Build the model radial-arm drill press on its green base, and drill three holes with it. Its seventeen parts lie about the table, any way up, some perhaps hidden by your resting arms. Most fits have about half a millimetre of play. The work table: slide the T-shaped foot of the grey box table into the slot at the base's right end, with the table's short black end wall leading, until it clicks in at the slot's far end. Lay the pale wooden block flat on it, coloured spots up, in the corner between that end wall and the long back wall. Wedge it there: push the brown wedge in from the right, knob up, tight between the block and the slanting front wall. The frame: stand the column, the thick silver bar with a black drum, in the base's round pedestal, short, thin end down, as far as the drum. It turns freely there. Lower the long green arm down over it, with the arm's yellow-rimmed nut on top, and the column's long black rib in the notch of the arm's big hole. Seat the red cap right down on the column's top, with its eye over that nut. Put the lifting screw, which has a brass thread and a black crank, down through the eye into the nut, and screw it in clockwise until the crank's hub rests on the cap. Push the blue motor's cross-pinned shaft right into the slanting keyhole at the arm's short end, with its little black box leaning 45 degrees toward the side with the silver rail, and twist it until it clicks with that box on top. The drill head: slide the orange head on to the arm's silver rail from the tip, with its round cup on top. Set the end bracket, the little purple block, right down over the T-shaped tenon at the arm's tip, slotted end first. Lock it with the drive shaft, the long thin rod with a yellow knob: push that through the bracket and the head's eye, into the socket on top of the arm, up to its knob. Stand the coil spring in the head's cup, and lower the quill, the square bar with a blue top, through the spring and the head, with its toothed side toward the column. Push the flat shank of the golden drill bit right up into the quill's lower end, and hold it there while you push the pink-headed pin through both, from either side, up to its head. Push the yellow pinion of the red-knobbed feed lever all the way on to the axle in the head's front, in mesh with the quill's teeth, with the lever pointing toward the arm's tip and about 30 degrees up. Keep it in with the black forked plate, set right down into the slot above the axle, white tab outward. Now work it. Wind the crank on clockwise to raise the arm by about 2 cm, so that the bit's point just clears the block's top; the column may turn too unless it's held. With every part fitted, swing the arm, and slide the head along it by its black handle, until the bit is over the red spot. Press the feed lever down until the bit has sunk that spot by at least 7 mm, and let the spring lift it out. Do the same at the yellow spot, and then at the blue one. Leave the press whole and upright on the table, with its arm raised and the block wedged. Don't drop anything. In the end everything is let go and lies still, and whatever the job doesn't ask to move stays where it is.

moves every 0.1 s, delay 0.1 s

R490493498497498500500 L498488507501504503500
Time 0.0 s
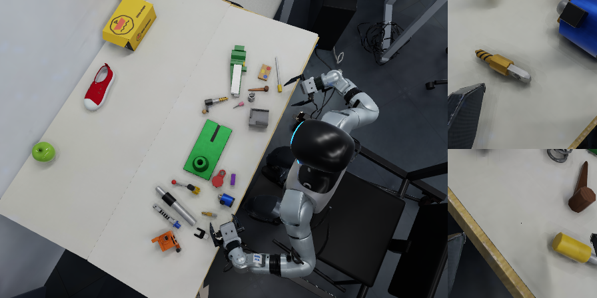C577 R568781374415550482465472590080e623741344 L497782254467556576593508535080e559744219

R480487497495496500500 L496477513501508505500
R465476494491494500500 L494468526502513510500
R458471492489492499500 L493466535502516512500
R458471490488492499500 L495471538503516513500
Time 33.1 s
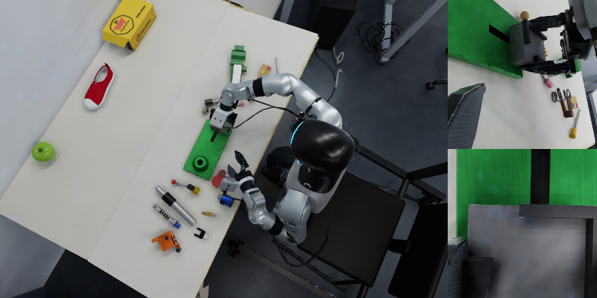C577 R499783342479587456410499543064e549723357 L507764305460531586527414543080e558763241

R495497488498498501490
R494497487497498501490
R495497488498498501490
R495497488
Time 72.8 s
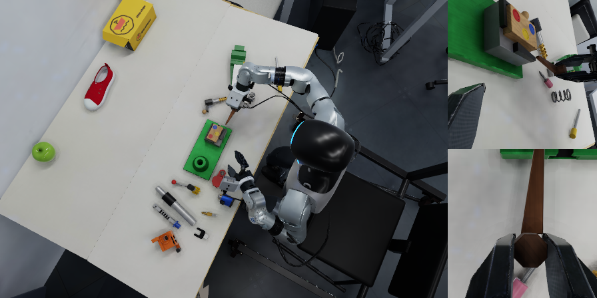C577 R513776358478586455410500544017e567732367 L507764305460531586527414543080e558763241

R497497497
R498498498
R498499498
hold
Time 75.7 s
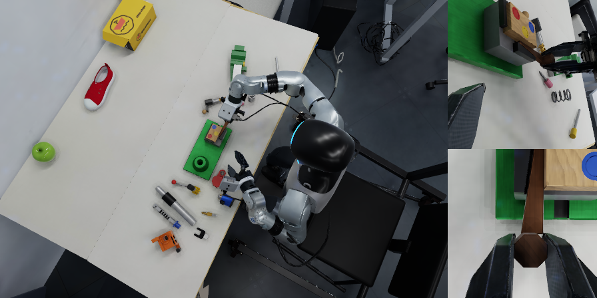C577 R506776346479586453410501543018e560731364 L507764305460531586527414543080e558763241

R496502495
R496501494
R497501496
R497501497
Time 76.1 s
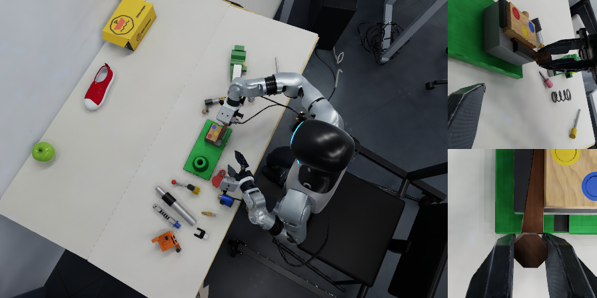C577 R505777343479586454410501543018e559732363 L507764305460531586527414543080e558763241

R496501495501500501490
R496501496
R496501494
R495501492
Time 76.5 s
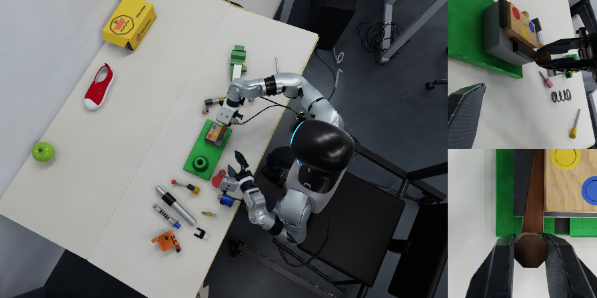C577 R505777343479586454410502544017e559732363 L507764305460531586527414543080e558763241

R495501493
R500500500500500500490
hold
R499500498
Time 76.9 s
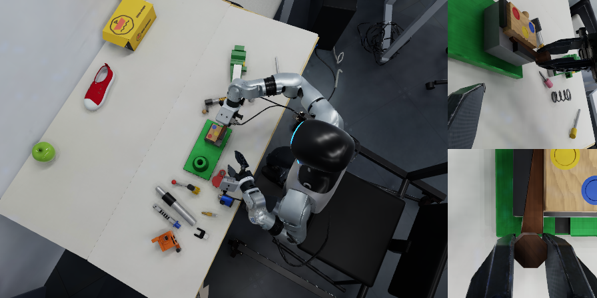C577 R505777343479587454410502544017e559732362 L507764305460531586527414543080e558763241

R499500498
R500501499500500500525
R501501501500500499525
R501501500500500499520
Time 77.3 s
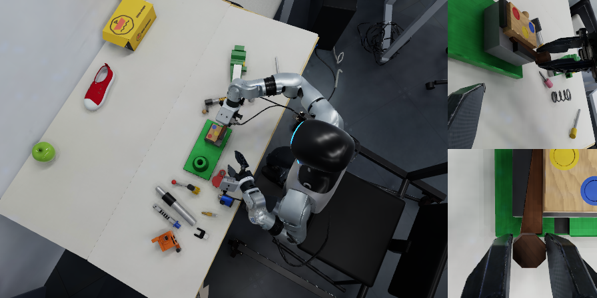C577 R505777343479587454410502545037e558732362 L507764305460531586527414543080e558763241

hold
hold
hold
R503489505 L494502488497500502472
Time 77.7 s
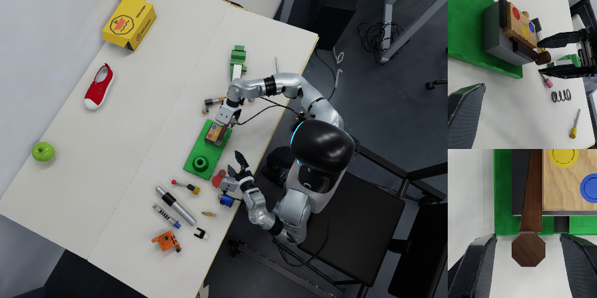C577 R505777343479587454411502545041e559731363 L507764305460531586527414543080e558762239

R506478510 L488503476494501504472
R505470506498500505500 L482505467491502505483
R503469497495499510500 L478505465491502506500
R501470490493498512500 L476505465490501506500
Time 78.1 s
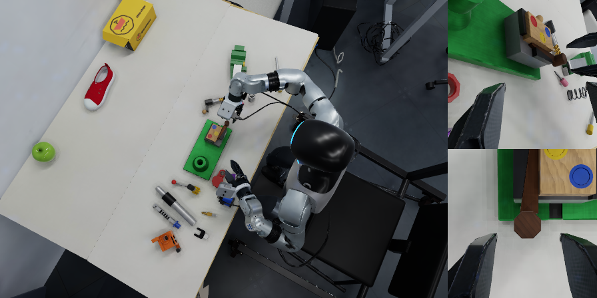C577 R507769345476585453410500544041e562728365 L502765296460537584534421551053e554759233

R500472488492498513500 L473506465489501507500
R499473486492499514500 L472507465488501507500
R499475487493499514500 L471507466488501508500e483482483
R498473485492498515500 L469508466486501509500e483483485
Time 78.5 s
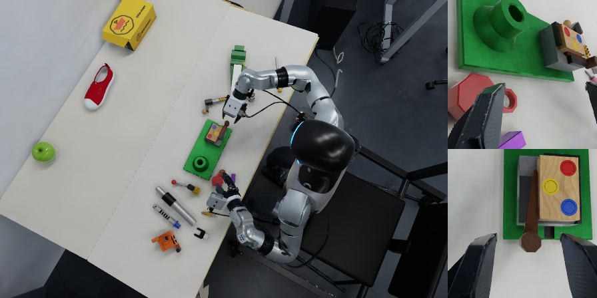C577 R508761341465576446410490543041e567728367 L494768285460544580542431559053e548754226

R498473485492498516500 L467508466485501510500
R498476487493499514500 L470506471487500508500
R499473486493499515500 L469506472486500509500
R499471485492499517500 L466507471485501510500
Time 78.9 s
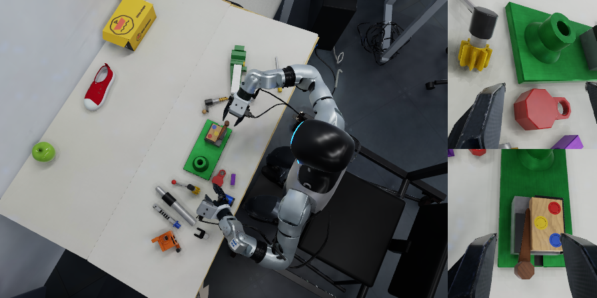C577 R507753337455565439412480543041e571729368 L485770277458552574550445567053e542749223

R499476488493498514500 L471506476487501508500
R499473487492498515500 L469507477486500509500
R499469486491498517500 L466506478484501511500
R501477489493499513500 L472504481487500509500
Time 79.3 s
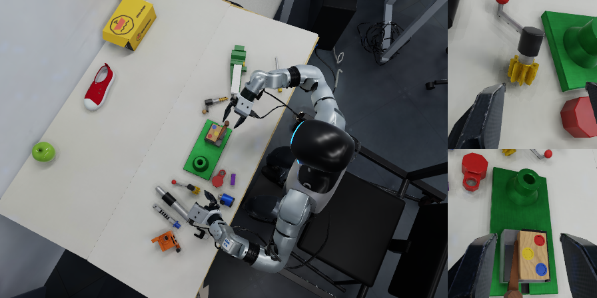C577 R507746332447550432415469544041e574731369 L476773270455559567557461573053e537745222

R500486495497500508500 L471505483487501509500
R499495500 L467505485485501511500
R500498501 L471502486487501510500
L474504489488501509500
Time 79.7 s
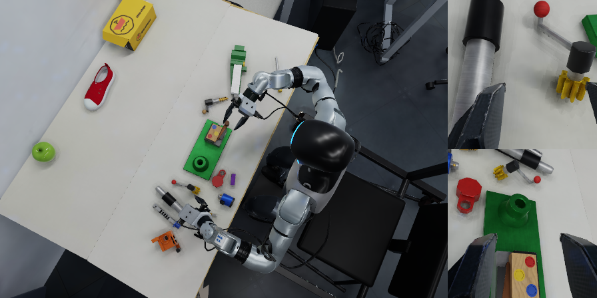C577 R507742330444545431417465544041e576732369 L467775267451565559562479575053e531742223

L474503491488501509500
L471501492487501510500
L476501494488500508500
L480500497490499507500
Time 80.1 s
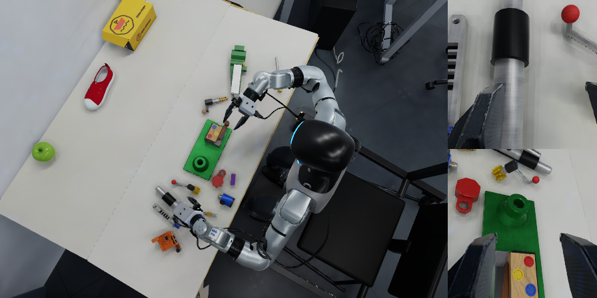C577 R507742331443545431418465545041e576732369 L461778267448568553566492575053e526741225

L483498498492499507500
L484498498494499506500
L485497499495499505500
L485496499495499505500
